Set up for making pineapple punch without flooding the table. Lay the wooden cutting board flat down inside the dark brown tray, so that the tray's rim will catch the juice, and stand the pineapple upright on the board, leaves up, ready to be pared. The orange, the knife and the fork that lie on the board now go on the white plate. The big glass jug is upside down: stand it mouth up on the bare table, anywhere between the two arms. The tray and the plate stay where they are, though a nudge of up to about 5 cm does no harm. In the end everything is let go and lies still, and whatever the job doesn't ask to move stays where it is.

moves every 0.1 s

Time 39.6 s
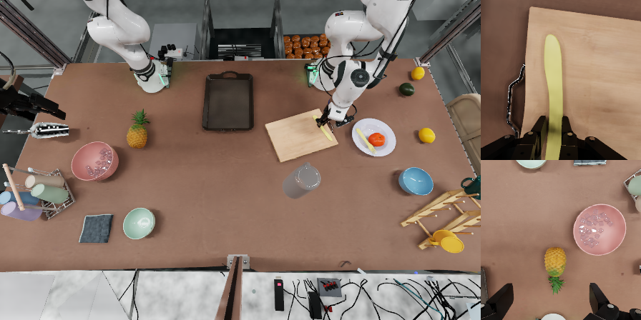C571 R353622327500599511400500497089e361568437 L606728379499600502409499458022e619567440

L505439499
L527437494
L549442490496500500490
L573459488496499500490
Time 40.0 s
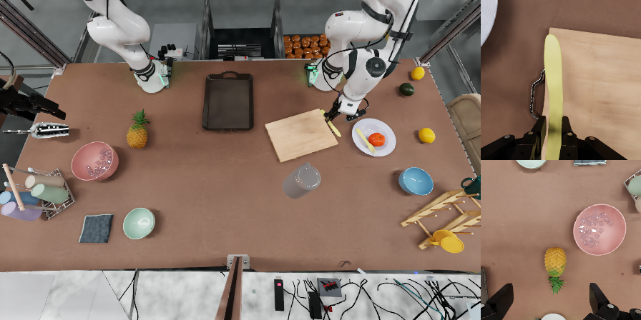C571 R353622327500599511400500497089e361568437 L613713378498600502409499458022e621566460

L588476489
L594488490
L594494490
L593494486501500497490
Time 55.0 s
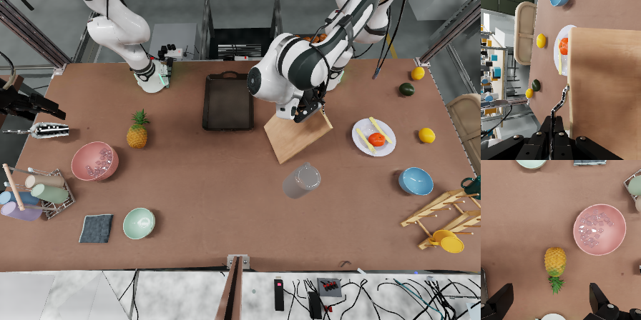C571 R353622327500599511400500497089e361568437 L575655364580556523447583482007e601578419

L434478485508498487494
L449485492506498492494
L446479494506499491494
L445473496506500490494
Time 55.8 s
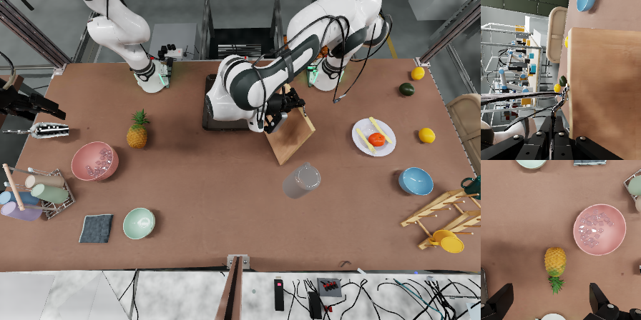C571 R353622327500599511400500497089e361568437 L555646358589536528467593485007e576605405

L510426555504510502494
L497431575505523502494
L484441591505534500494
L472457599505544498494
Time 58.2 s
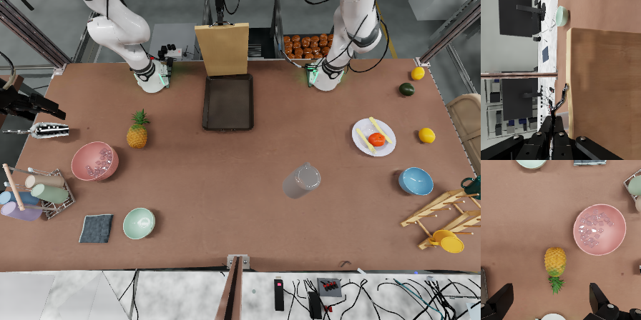C571 R353622327500599511400500497089e361568437 L476638452502541409497591541007e571585454

L510475507495504498494
L510474507495504498494
L510474507495504498494
L510474507495504498494
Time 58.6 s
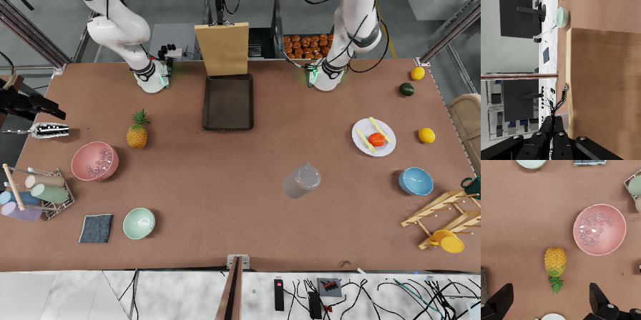C571 R353622327500599511400500497089e361568437 L476637452501540409498591540007e571585455

L510476506496503498494
L509481503497501499494
L506489500
L503498498
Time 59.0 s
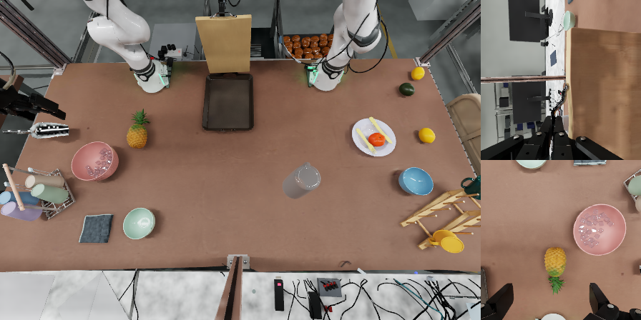C571 R353622327500599511400500497089e361568437 L479630454498537407500593537007e574582457

L500505498
L499508498
L498507498
L498506499
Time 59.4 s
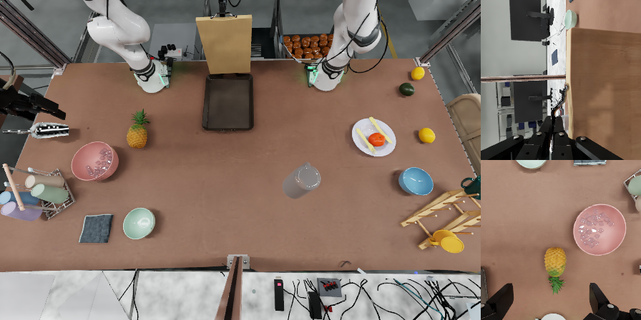C571 R353622327500599511400500497089e361568437 L479630453499536407500593536007e575582457

L498506501
L498505502
L498503502
L499502502
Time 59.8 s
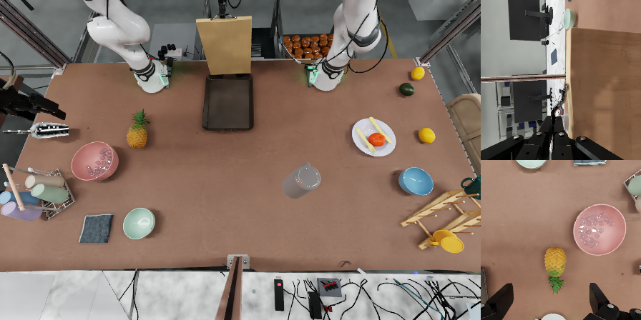C571 R353622327500599511400500497089e361568437 L479631453500536407501593536007e574582456

L499501502
L499500502
L499501502
L500501502
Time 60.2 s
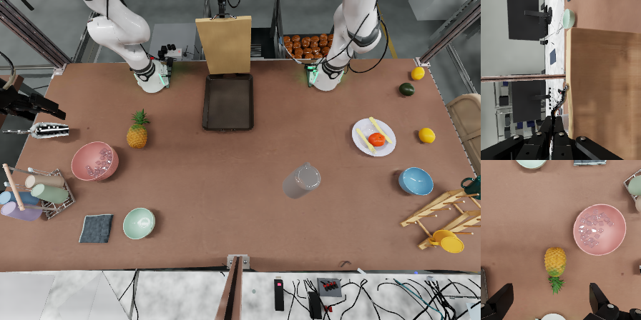C571 R353622327500599511400500497089e361568437 L478631453500537407500593537007e574583456

L500502502
L501502502
hold
hold
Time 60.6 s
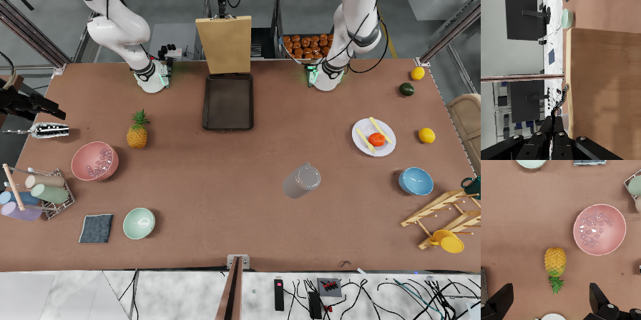C571 R353622327500599511400500497089e361568437 L478632453500538407500593538007e574583456

hold
hold
hold
hold
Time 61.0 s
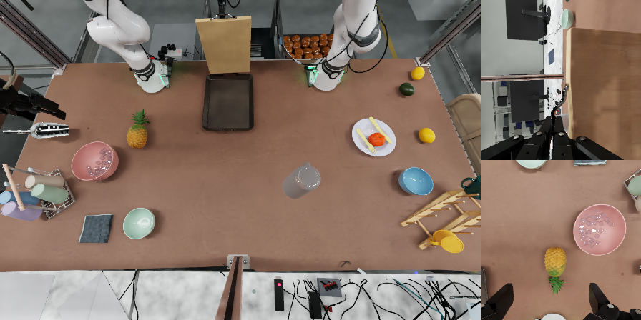C571 R353622327500599511400500497089e361568437 L478632453500538407500593538007e574583456

hold
L500508500
L499516501
L499524502
L498529502
L499529502
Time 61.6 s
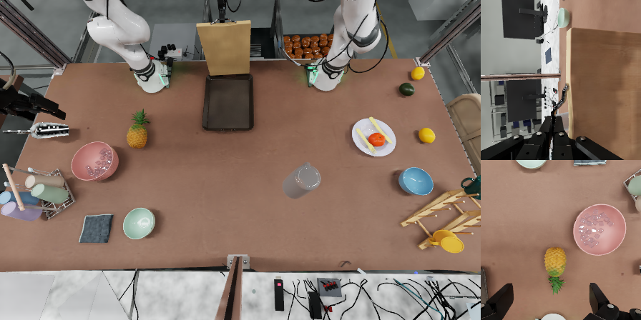C571 R353622327500599511400500497089e361568437 L478638454501539408500592539007e572584456

L500525502
L500521501
L501522502
L501525501
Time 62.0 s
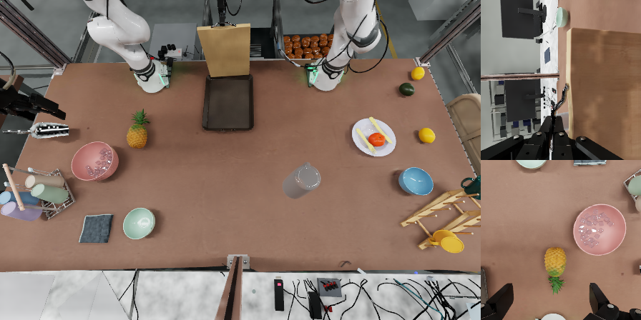C571 R353622327500599511400500497089e361568437 L478640454501539408499592539007e570585456

L501528499
L501530498500502500494
L501533497
L501534488503502499494
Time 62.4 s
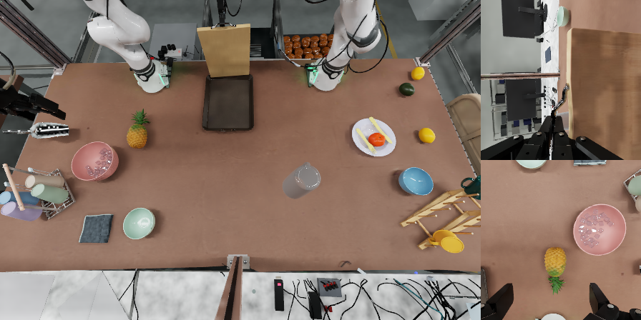C571 R353622327500599511400500497089e361568437 L477641453501538408499592538007e571585455

L501536478506502499494
L501538462511502499494
L504540450515502499494
L508544440519502498494
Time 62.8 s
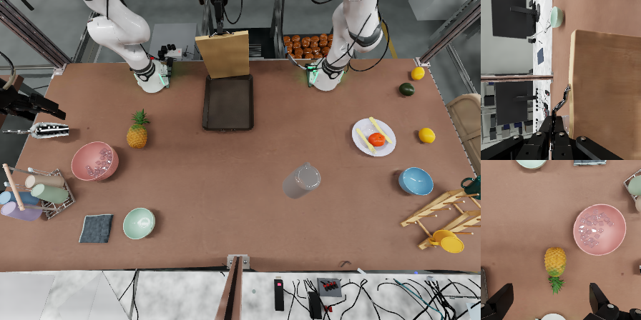C571 R353622327500599511400500497089e361568437 L475644442500546411498589546007e575582450

L510545435521502498493
L512548434521502498493
L513547434520502498493
L510546437520503499494
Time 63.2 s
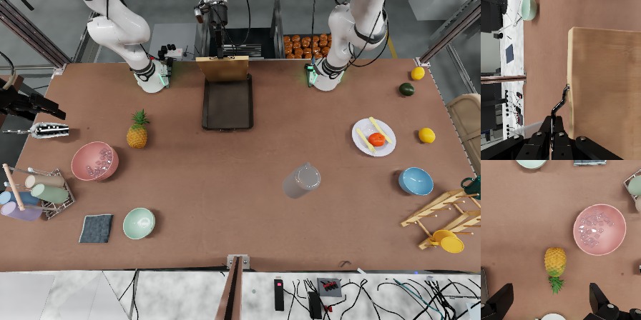C571 R353622327500599511400500497089e361568437 L475656420501565424497576565007e584577441

L509548440520504499494
L508552443520503499494
L508556445520503498494
L508560449520502498494
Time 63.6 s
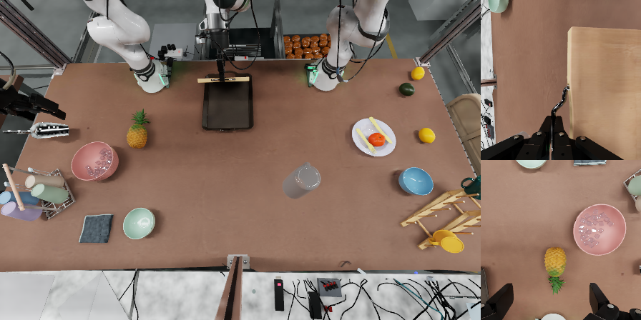C571 R353622327500599511400500497089e361568437 L476670401500580439498561580007e589577433

L506564452521502498494
L504569456522503498494
L503573459522503498494
L502573465522503498494
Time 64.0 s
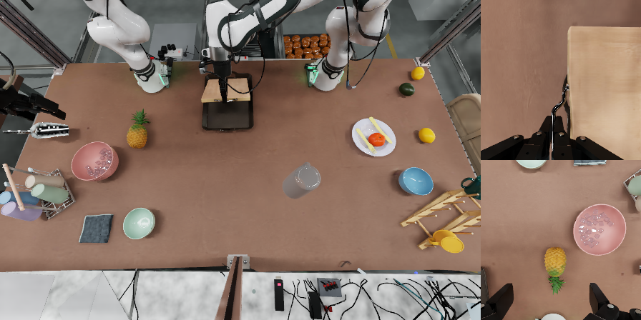C571 R353622327500599511400500497089e361568437 L478688386499590456497544590007e589582421

L499572471522503498494e491541445
L497567478520503498494e490542450
L496563483519503499494
L496556489517504499494
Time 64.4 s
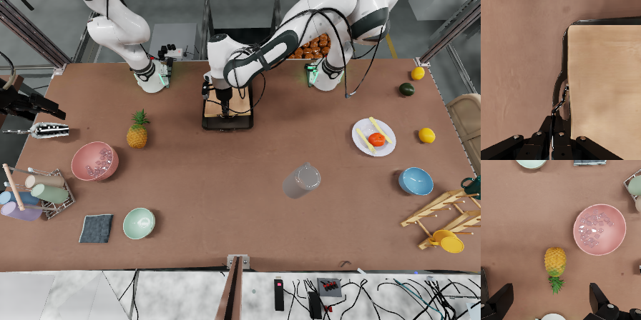C571 R353622327500599511400500497089e361568437 L478706377500596473497527596007e587593407

L496549492515504500494
L497541496513504500494
L497535498511503500494
L497528500509503500494
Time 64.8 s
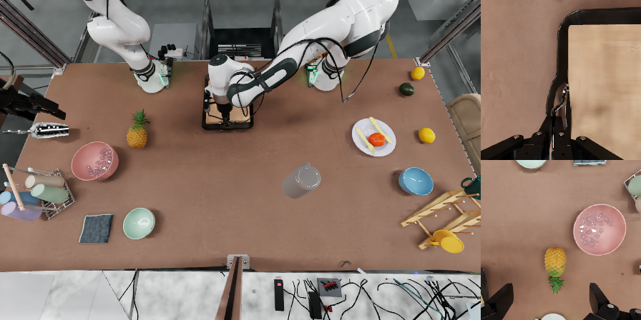C571 R353622327500599511400500497089e361568437 L478717375501599484498516599007e585601400

L497524501508503500494
L498520502506503500494
L499518503506503500494
L499518503506503500494
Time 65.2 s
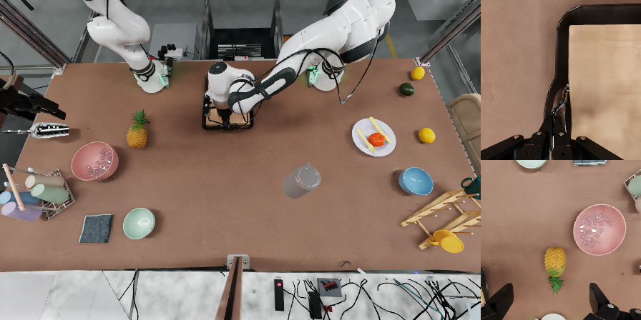C571 R353622327500599511400500497089e361568437 L477722374501599488498512599007e585605398

L499518503506503500494
L500515504505503500494
L500512504504503500494
L500510504503503500514
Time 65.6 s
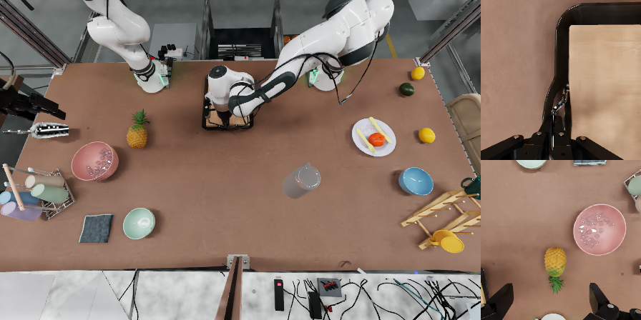C571 R353622327500599511400500497089e361568437 L477723374501600490498510599007e584607397

L500509504503503500510
L500509504503503500510
L501510504503503500500
L502512506503502500500
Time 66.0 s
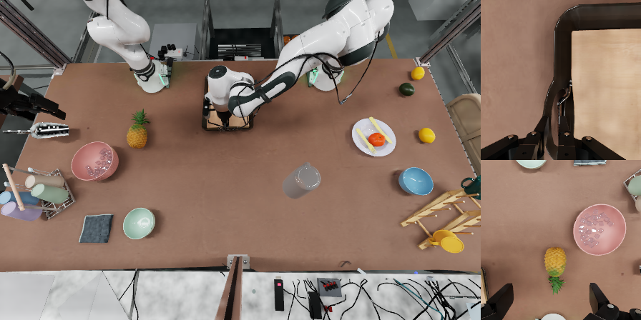C571 R353622327500599511400500497089e361568437 L477723373500600491500509600016e584607397

L502511506
L502510506
L502510506
L502510506
L502510506
L502510506
L502510506
L502510506505500500500
L502510506507500500500
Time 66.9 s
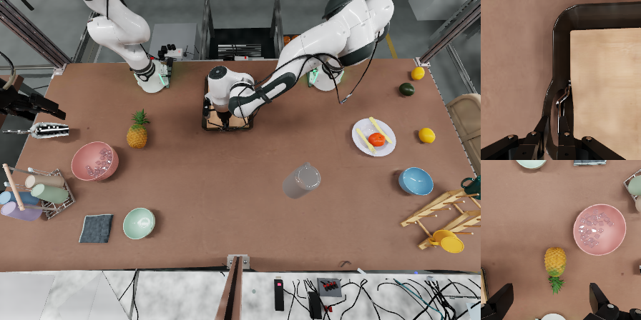C571 R353622327500599511400500497089e361568437 L477723373500600492500508600016e584607397

L502510506510500500500
L502510506511500500500
L502510506509500499500
L502511506506500499500
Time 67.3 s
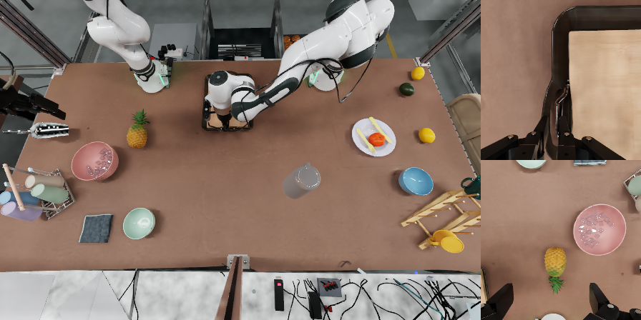C571 R353622327500599511400500497089e361568437 L477723373499600499500501600016e585608395

L502511506504500499500
L502511506503500499500
L502511506503500499500
L502511506503500499500
L502511506503500499500
L502511506503500499500
L502499506503500499500
L502487506503500499500
L514476503501494494500
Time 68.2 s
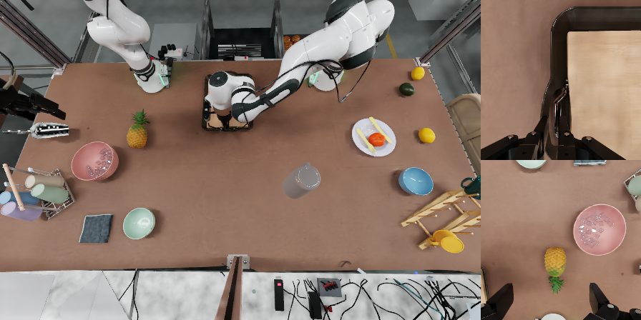C571 R353622327500599511400500497089e361568437 L477722374500600501500499600016e586608395

L526466498499487490500
L545467492494475483500
L561470488490466478500
L573469485484461475500
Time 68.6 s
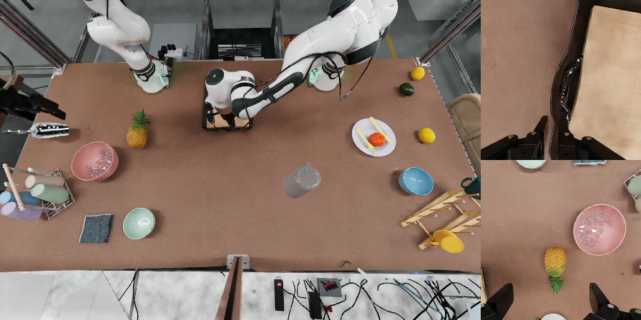C571 R353622327500599511400500497089e361568437 L486717372512599502482500598016e587605396

L579468482481459473500
L582463479476459473500
L582458477473460474500
L580457474469461475500
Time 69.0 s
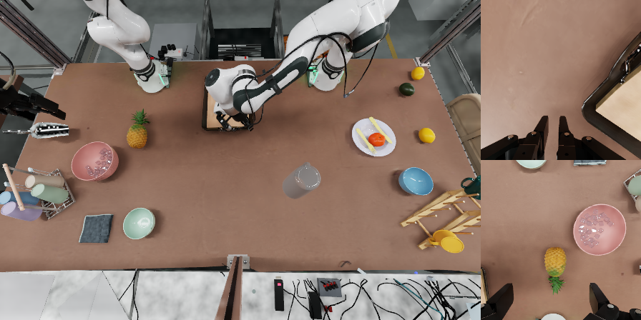C571 R353622327500599511400500497089e361568437 L511708364542591495446530579016e586598402

L579458472466463477500
L576463469463465478500e495479527
L573467465459468479500e493484523
L568472461455471480500
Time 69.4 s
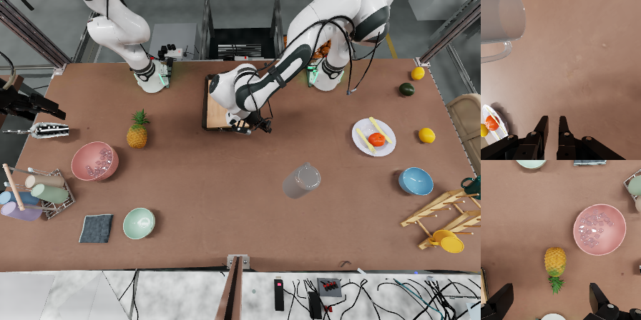C571 R353622327500599511400500497089e361568437 L532700355564576489434562542016e585594407

L563475459453474481500
L556480459450476483500
L550484459449479485500
L541490462447481487500
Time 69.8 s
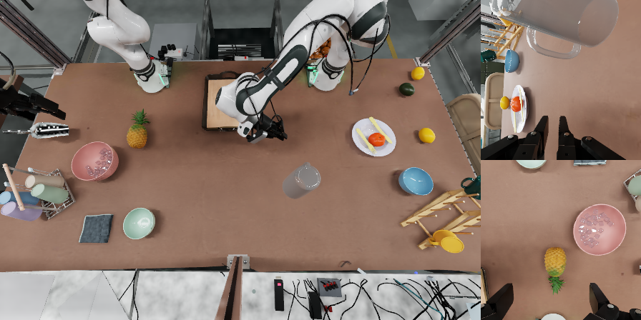C571 R353622327500599511400500497089e361568437 L549696344580557478441580492016e581596409

L533495466447483488500
L523499472446486489500
L515501476445488490500
L505502474443491493500
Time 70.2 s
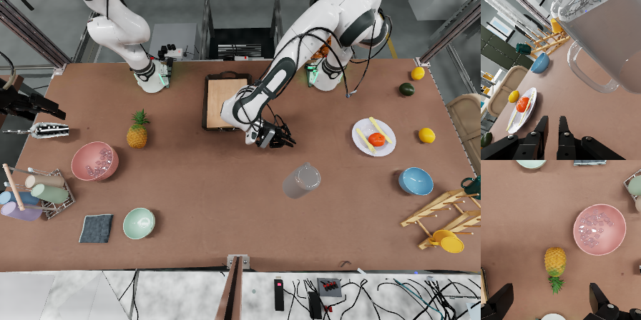C571 R353622327500599511400500497089e361568437 L558698338588538472453573451016e576601408

L498503471443493494500
L493504466444495496510
L490504462446496497510
L488504462451498498515
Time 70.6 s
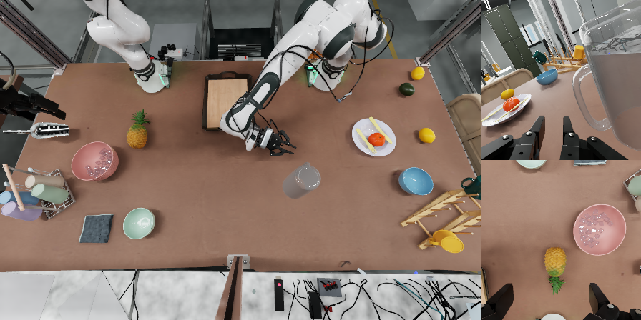C571 R353622327500599511400500497089e361568437 L558703331592516464461536415026e567615407

L487502464456499499506
L487499470464500499507
L488495475471500499500
L489490482479501499500
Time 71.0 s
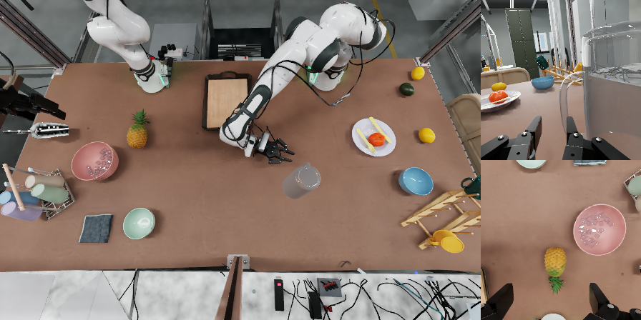C571 R353622327500599511400500497089e361568437 L557708324593506464464511407033e562628406

L490487486485502499500
L492485490488503498500
L493484492490503498500
L494484492490503498500
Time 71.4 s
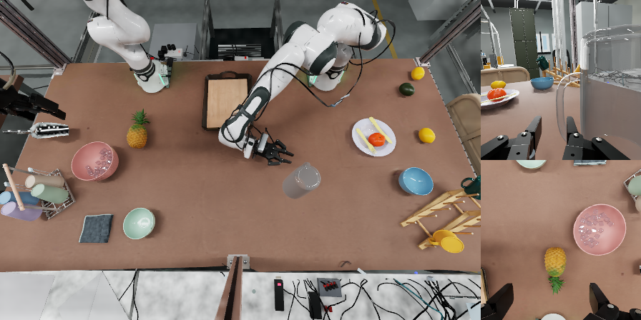C571 R353622327500599511400500497089e361568437 L556707323593504464464506407033e561631406

L494485493491503498500
L495489495493503498500
L497493497496502499500
L499497498
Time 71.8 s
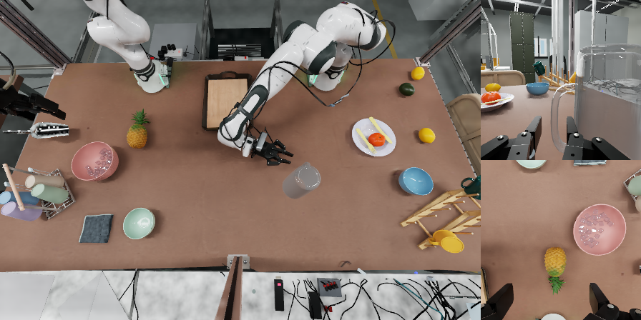C571 R353622327500599511400500497089e361568437 L555704321592500462462501408033e560631407

hold
hold
hold
hold
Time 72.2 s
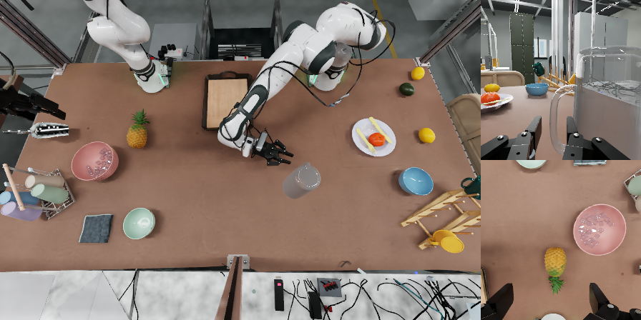C571 R353622327500599511400500497089e361568437 L555704321592500462462500408033e561631407

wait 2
L507507499
L514513497
L522518495
L528521493
L530518492
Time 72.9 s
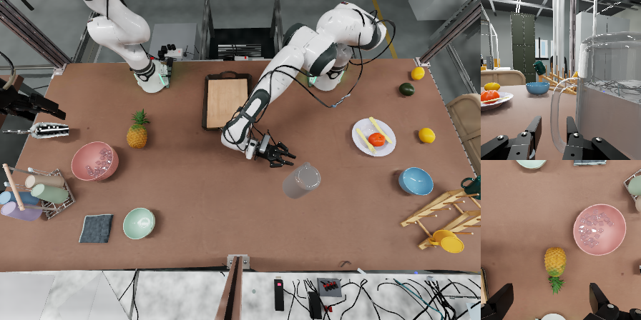C571 R353622327500599511400500497089e361568437 L560708320593499463463500407033e562632405

L530512491
L528506491
L527502491
L524498492
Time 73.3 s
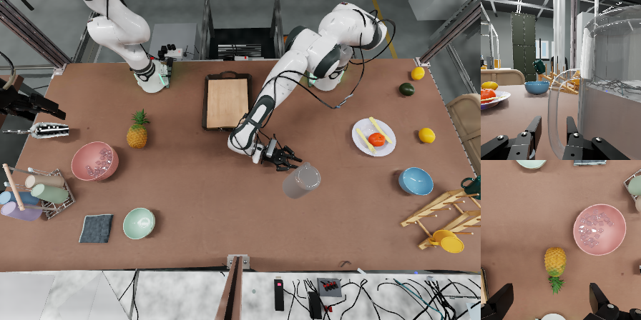C571 R353622327500599511400500497089e361568437 L567711317593498463463500407033e564632402

L523496494501502502500
L521495495501502502500
L520495496501502502500
L515496498501502502500
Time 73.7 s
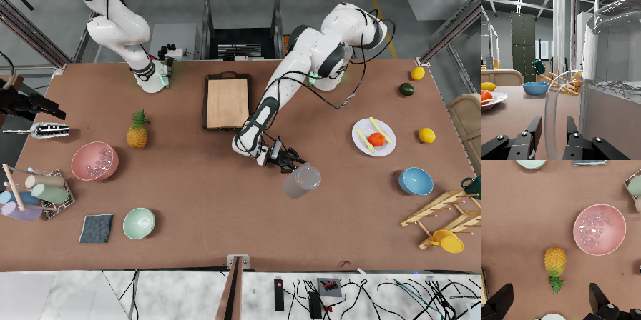C571 R353622327500599511400500497089e361568437 L572711314593498463463500407033e566630401

L511497500501502502500e503481503
L508497500501502502500e502483504
L507497501
L506496502
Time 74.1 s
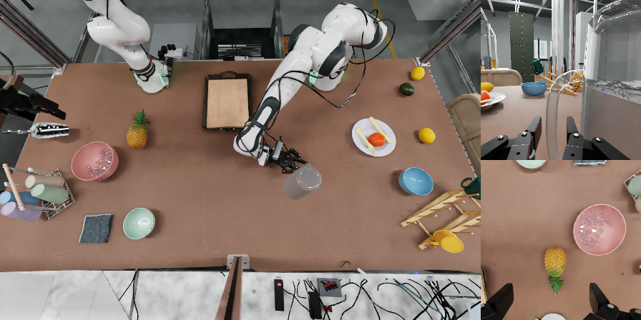C571 R353622327500599511400500497089e361568437 L573711314593498462462500407033e566629401

L505496503
L505496504
L504497504
L503499505
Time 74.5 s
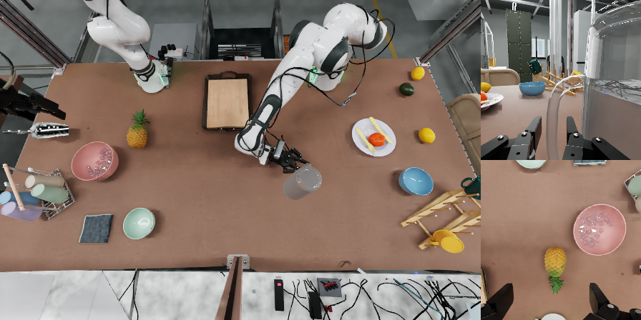C571 R353622327500599511400500497089e361568437 L574710313592500461461500408033e566626402

L502502505
L500504504
L499504503
L498503501
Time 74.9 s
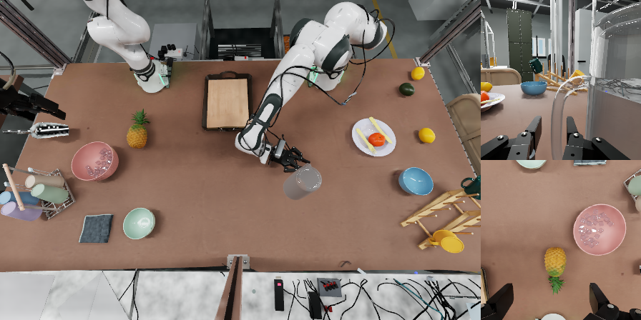C571 R353622327500599511400500497089e361568437 L575710314592500461461500408033e567625402

L498502500
L499502499
L499502499
L499502499
L499502499
L499502499
L499502499
L499501499
L499501498
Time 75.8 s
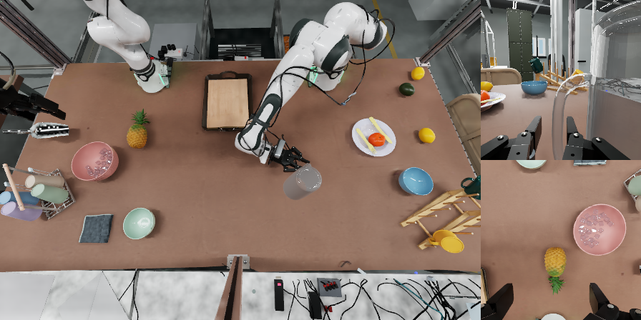C571 R353622327500599511400500497089e361568437 L575710315592500461461500408033e566625402

hold
hold
hold
hold
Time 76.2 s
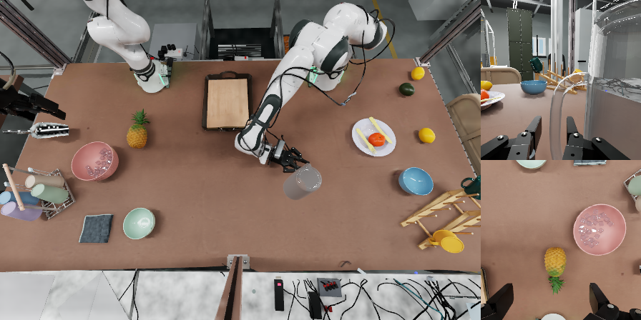C571 R353622327500599511400500497089e361568437 L575711314592500461461500408033e566626402

hold
L500498501
L502498500500500499493
L503499499500500500492
L505499498500500500491
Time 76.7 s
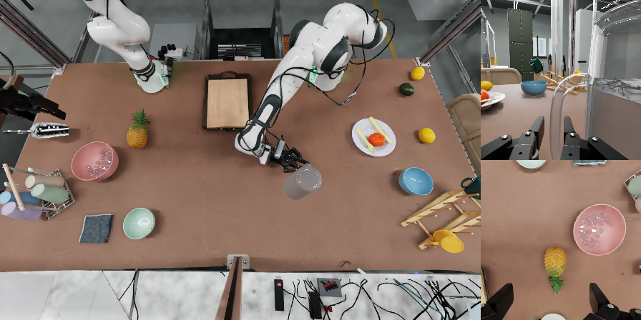C571 R353622327500599511400500497089e361568437 L575710314592500461461500408026e566626402

L506499497
L505500498
L505501498
L503501499
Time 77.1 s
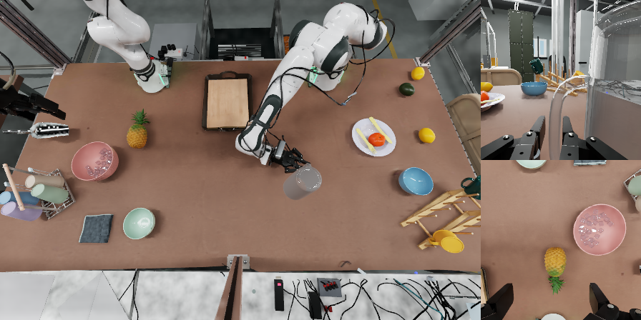C571 R353622327500599511400500497089e361568437 L576710314592499462462499408024e566626402

L503501499
L503502499501501500476
L503502499501501500476
L503502499501501500477
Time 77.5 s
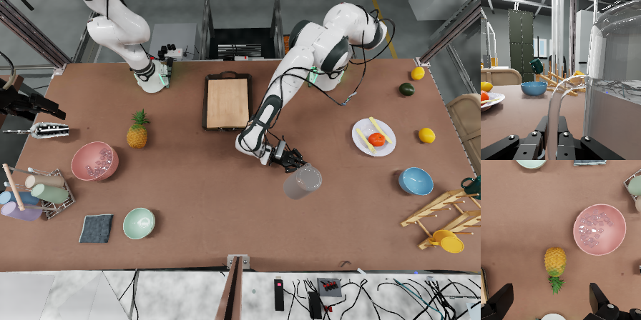C571 R353622327500599511400500497089e361568437 L576710314592500462462499408015e566626402

L503501499501501500486
L503501499501501500486
L503501499501501500485
L503501499
L503501499
L503501499
L503501499
L503501499
L503501499
L503501499
L503501499
L503501499
L503501499
L503501499
L503501499
L503490499
L503479499
L502463499504501499490
L502447498508502497490
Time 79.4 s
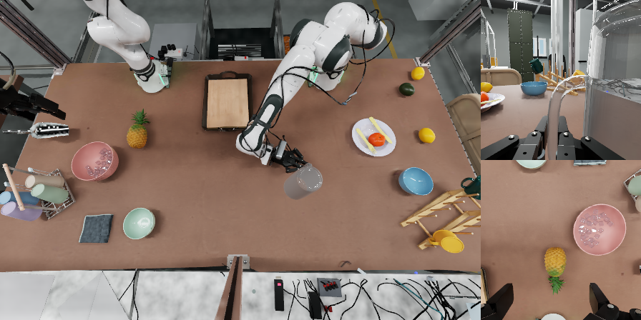C571 R353622327500599511400500497089e361568437 L576709313592501462462502408015e567623402

L501434497518503492490
L500426497526504487490
L499421495533506483490
L498421493537508480490
